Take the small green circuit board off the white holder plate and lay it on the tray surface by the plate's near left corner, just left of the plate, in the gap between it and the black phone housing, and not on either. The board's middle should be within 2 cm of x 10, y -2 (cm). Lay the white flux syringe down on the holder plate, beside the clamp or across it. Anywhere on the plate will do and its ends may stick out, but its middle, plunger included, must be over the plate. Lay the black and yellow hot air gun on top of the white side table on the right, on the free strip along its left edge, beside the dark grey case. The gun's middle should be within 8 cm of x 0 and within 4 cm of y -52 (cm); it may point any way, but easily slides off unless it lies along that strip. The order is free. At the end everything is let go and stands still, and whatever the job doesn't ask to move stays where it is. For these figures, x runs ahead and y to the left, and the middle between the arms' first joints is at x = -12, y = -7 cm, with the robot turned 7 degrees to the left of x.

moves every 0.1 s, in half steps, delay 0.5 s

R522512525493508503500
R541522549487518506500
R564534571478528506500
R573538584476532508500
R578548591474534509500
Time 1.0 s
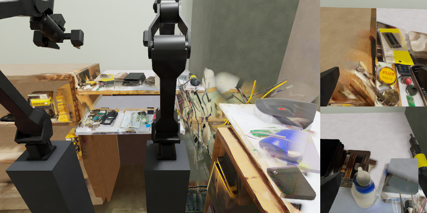C529 R507536452503562578600499496086 L401534453499561579600500502086

R573556596473536511500
R563564594484530497500
R552568590495522483500
R540568579499516475500
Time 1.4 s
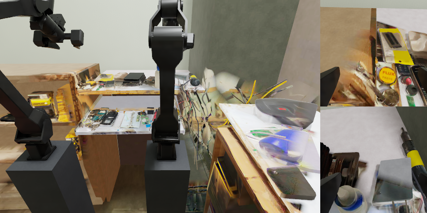C529 R519542464513572568598502479086 L401534453499561579600500502086

R529564571500516478500
R521554559500514482500
R519548550501512486500
R514538542500508490500
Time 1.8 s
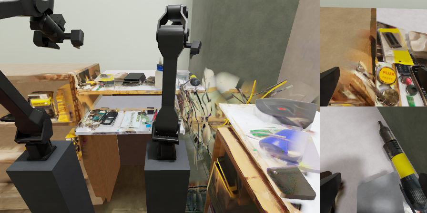C529 R532556483527579555591497459086 L401534453499561579600500502086

R514532533500508490500
R506516520501504494500
R503506507
hold
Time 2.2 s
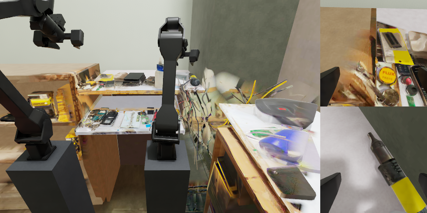C529 R537568495543575551586484451086 L401534453499561579600500502086

hold
hold
hold
R506510511496498497500
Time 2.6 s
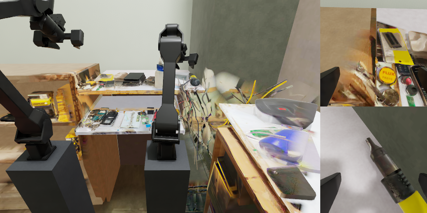C529 R539573499547573550584481449086 L401534453499561579600500502086

R514522523493496495500
R515528525491494492500
R516532523491494492500
R511530516494496497500
R508528512
R505526507
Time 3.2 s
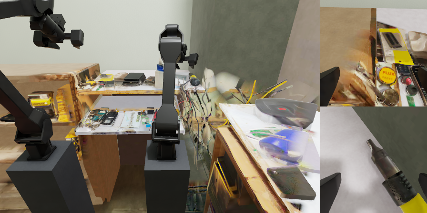C529 R540574501548573549584479450086 L401534453499561579600500502086

R503526505
R504522501
R502520498
R504514499
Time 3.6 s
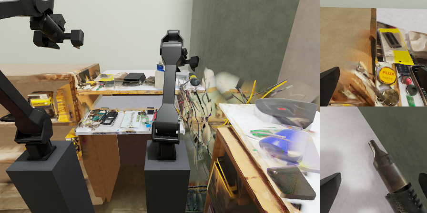C529 R542580505549573548585474454086 L401534453499561579600500502086

R502510498
R502508498
R502508498
R502508498
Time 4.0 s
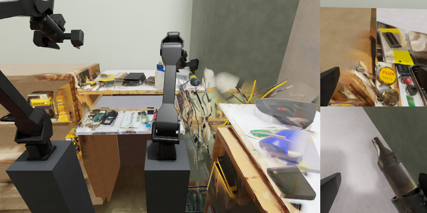C529 R542584505549573548585474454086 L401534453499561579600500502086

R502508498
R502506498
R502508498
R498508500498500500495
R496506501498500500495
R498506500495494495491
R496506501491488492491
R496504501484480489491
R493504503478476486491
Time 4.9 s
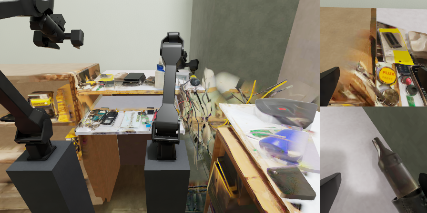C529 R542584506549573548585474453083 L401534453499561579600500502086

R496500501477472483491
R496502499475470481491
R496504499475472481491
R496502499477472483491
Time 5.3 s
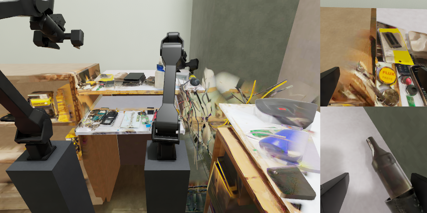C529 R542584506549573548586468461070 L401534453499561579600500502086

R496506499478474486494
R498502502484476487495
R500508500489486492500
R500504500496496497500
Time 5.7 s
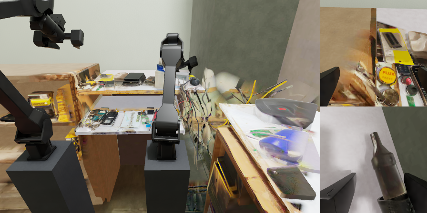C529 R541584506548575545587453485047 L401534453499561579600500502086

hold
hold
R502504500500500500495
R504508501500500500495
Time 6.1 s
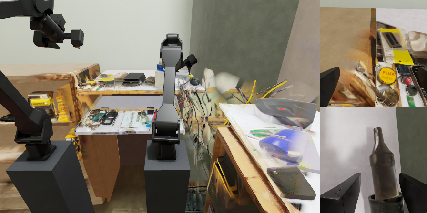C529 R540585505547576544583445505041 L401534453499561579600500502086

R502510500500500500493
R502512498
R500508500
R500504498
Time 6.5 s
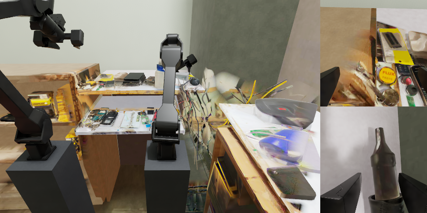C529 R540585506548576544584445504038 L401534453499561579600500502086

R500504498
R498504500
R500504500
R500504500
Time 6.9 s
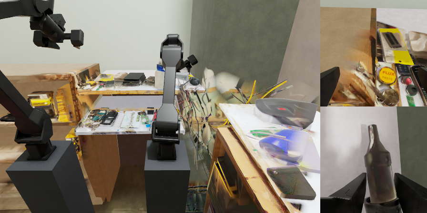C529 R541586506548576544583445504030 L401534453499561579600500502086

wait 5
R500502500498500500487
R498500500500500500487
R500500498500500500490
R502498498500500500492
R499496506502502502493
R496492511504504503493
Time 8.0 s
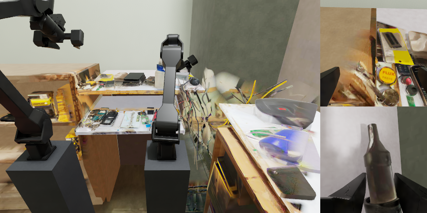C529 R541586506548576544583445504029 L401534453499561579600500502086

R497492518508504502490
R495490524512502502490
R495490527514502501490
R496490530516502501490
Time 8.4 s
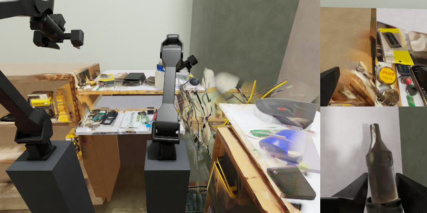C529 R541587506548576543584445504026 L401534453499561579600500502086

R494494531518500501504
R494494533518500501500
R494498531518502503500
R492498531518502503500
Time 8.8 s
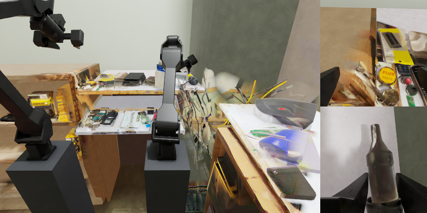C529 R541585509549574546584445499025 L401534453499561579600500502086

R492496529517502505500
R493498527517502505500
R491496525516502503500
R493498523514502503500
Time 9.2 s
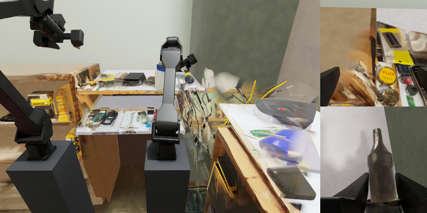C529 R541584515549568554584446492025 L401534453499561579600500502086

R493498513508502502500
R497498506
hold
hold
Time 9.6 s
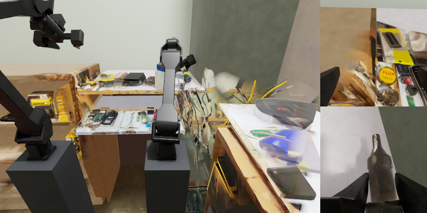C529 R540584521549563560585449485025 L401534453499561579600500502086

hold
R498496502
hold
hold
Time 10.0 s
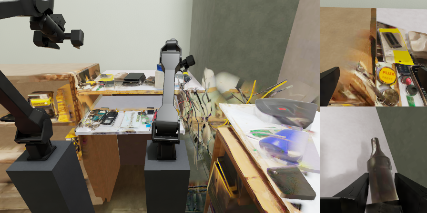C529 R540584522549561562585450482025 L401534453499561579600500502086

hold
R498500500500498502522
R500500500500500500522
R502498500500500500513
R504498499
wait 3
R500500492494498499500
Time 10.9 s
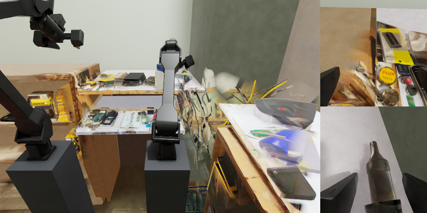C529 R538585523548562563586451482045 L401534453499561579600500502086

R501500484488496498500
R501504472480492496500
R503504466476490497500
R503506464474490497500
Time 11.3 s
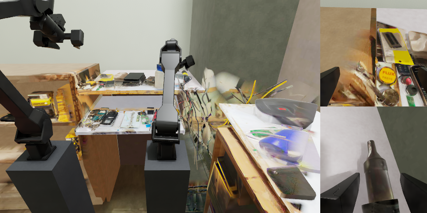C529 R539585522548562562586451483045 L401534453499561579600500502086

R503504466476490497500
R504504470480492496500
R501502476484492497500
R503502486492496498500
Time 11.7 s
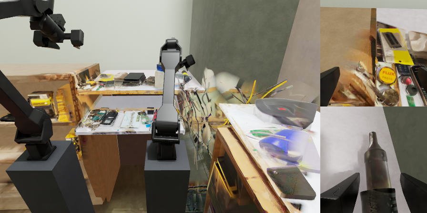C529 R539585517546568557585448493045 L401534453499561579600500502086

R501502496
hold
hold
hold
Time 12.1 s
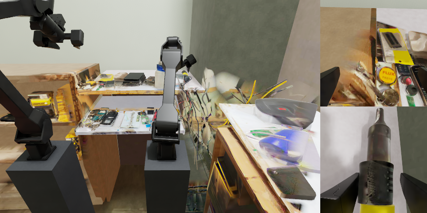C529 R539586511544575550584447506045 L401534453499561579600500502086

R498504500499500504485
R496508499499502506485
R496504499501502504495
hold
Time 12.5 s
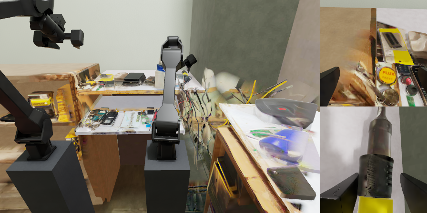C529 R539586511544575549584447507045 L401534453499561579600500502086

R499502506502498500500
R499502514504496499500
R500502520507494497507
R500498522509494498500
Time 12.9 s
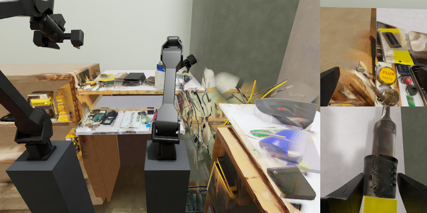C529 R539586511542576549586449506034 L401534453499561579600500502086

R500500522510496500500
R498500522512500502500
R498498522512500502500
R498498520510500502500
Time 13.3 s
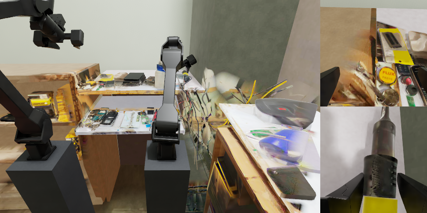C529 R539586513542574552585448506034 L401534453499561579600500502086

R500498510506500501500
R502498502
hold
hold
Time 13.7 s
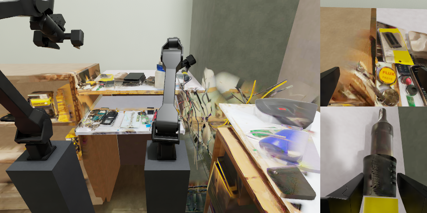C529 R538586517541571558585448504033 L401534453499561579600500502086

hold
R499500494498502500514
R501500486494502501512
R501500476489502502506
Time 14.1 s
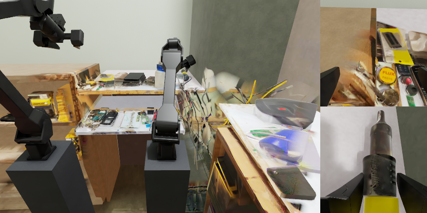C529 R538587519540570560586448503033 L401534453499561579600500502086

R500502469485504501500
R500502467485504501500
R502500470488504500500
R501500476490504500500
R500502478490504500500
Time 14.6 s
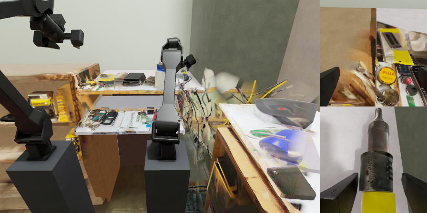C529 R538586516540572557586449504043 L401534453499561579600500502086

R500500488494502501500
R499500496
hold
hold
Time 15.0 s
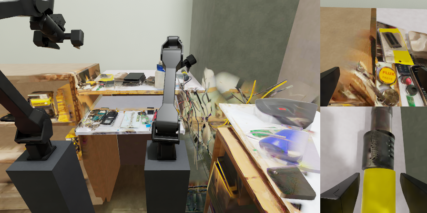C529 R538586511542576549586449505045 L401534453499561579600500502086

hold
hold
hold
hold
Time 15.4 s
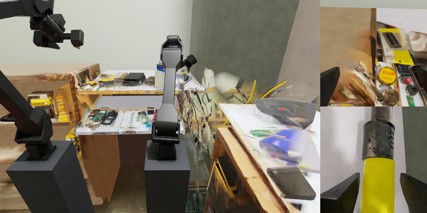C529 R538586509542578547586450506045 L401534453499561579600500502086

hold
R500502500500500500474
R502504500500500500474
R502504500500500500487
R502504500500500500489
R502504500500500500489
R500504500500498500489
R500486498504500501490
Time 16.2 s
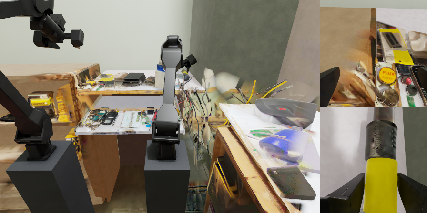C529 R538586509542578547586450506031 L401534453499561579600500502086

R500470500508500502490
R498444502512500500490
R500422502518500500490
R498406498523500498490
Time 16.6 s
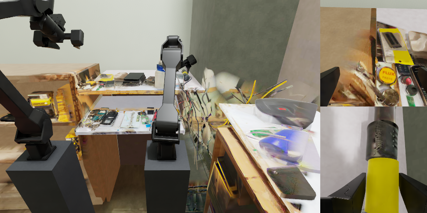C529 R538586509542577547586450506031 L401534453499561579600500502086

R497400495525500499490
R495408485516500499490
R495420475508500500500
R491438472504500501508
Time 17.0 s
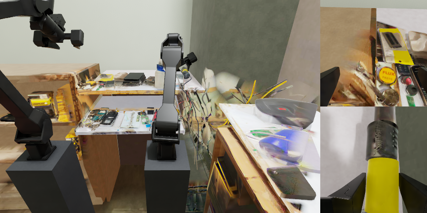C529 R538578509542574552587450502031 L401534453499561579600500502086

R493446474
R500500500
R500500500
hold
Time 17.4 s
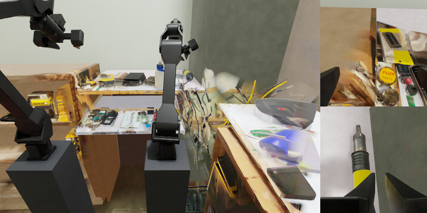C529 R537559507542567561586449496021 L401534453499561579600500502086

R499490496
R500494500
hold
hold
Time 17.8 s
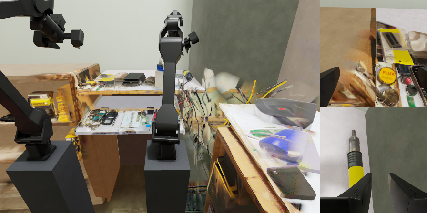C529 R537555505542567561586450495019 L401534453499561579600500502086

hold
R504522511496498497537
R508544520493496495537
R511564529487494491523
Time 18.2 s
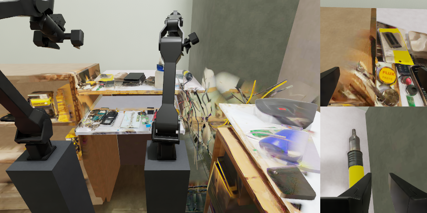C529 R537553504542567562586450495019 L401534453499561579600500502086

R510570531488492489500
R510568524487494491500
R509568518487496493500
R508558510489502496500
R507552503491506496500
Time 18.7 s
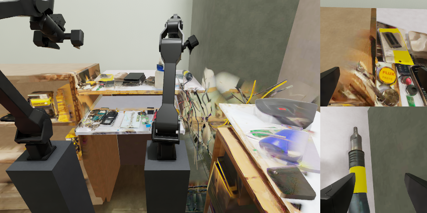C529 R538561508542568560585447500057 L401534453499561579600500502086

R504546501492508498500
R502540498492506498500
R504532499494504499500
R504526499496504499500
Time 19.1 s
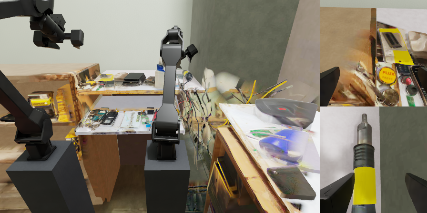C529 R540574511544571555582444507056 L401534453499561579600500502086

R500514498
R500504500
hold
hold
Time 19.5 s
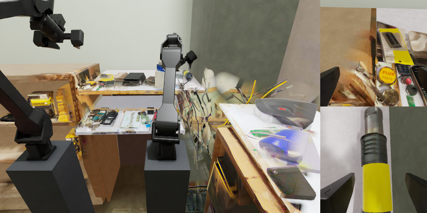C529 R540582511547573549582443507056 L401534453499561579600500502086

hold
hold
R500504498498500500484
R499508496498500500484
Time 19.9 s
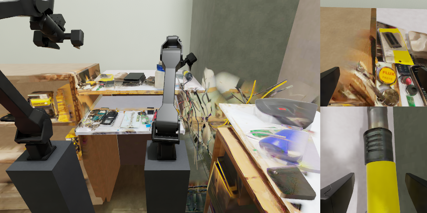C529 R541584511548573548582443506056 L401534453499561579600500502086

R501510494498502502500
R499510494
R499506496
R499510494498502500500
R500508498
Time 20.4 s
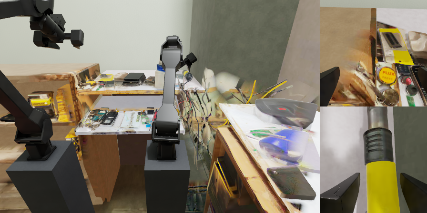C529 R541584510548574548582443506037 L401534453499561579600500502086

R500504498
R498504500
R498504498
hold
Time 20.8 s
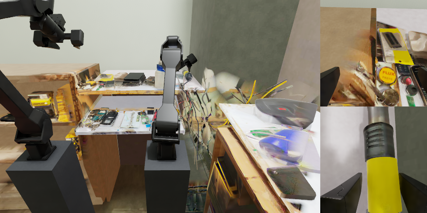C529 R541585509548574547582443505040 L401534453499561579600500502086

R498504500
hold
hold
R500502500500500500480
R500502500500500502480
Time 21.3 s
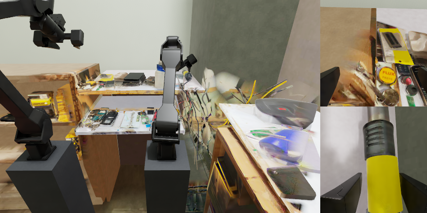C529 R541586509549574546582443505040 L401534453499561579600500502086

R500502500498498502488
R502502500500500500490
R500502500500500500490
R500500500500500500490
hold
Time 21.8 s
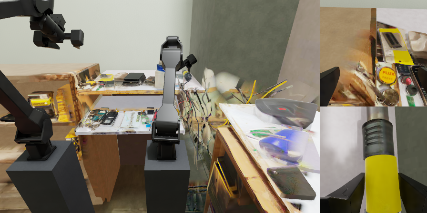C529 R541586509549574546582443505031 L401534453499561579600500502086

hold
R500498500
R500492500
R500490500
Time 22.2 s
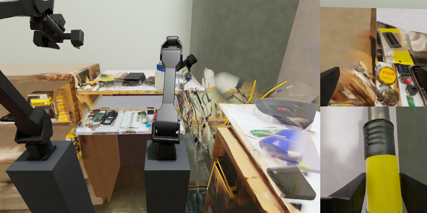C529 R541586509549574546582443506031 L401534453499561579600500502086

R500486500
R500482500
R500480500
R502484502
R500488502
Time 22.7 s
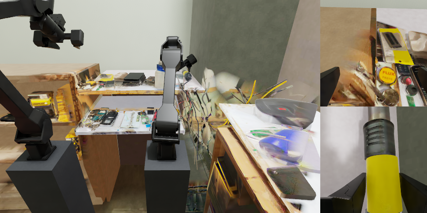C529 R541586509548575545582444506031 L401534453499561579600500502086

R502490502
R502490502
R502490502
R502490500
